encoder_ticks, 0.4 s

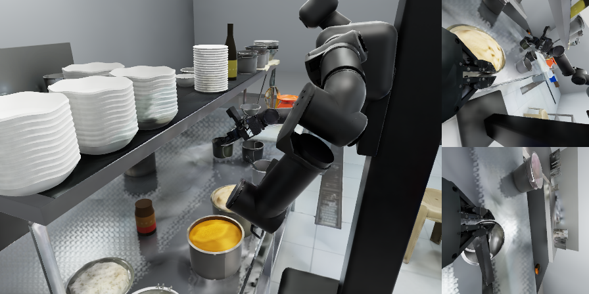R joints -3 -19 19 -97 -36 28 -33, 533 -236 89, 80 -13 -59, -17 -99 -1, 10. L joints 25 80 -30 -90 -2 -50 -15, 175 251 128, 13 -82 -56, -93 10 -36, 10. Camera -6 1089 701, 33 -85 -40, -93 -36 0
2019,1827,2261,949,1637,2361,1678,10,2332,2957,1709,1018,2027,1476,1878,10

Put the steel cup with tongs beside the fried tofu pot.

2023,1817,2249,899,1619,2397,1657,0,2332,2957,1709,1018,2027,1476,1878,0
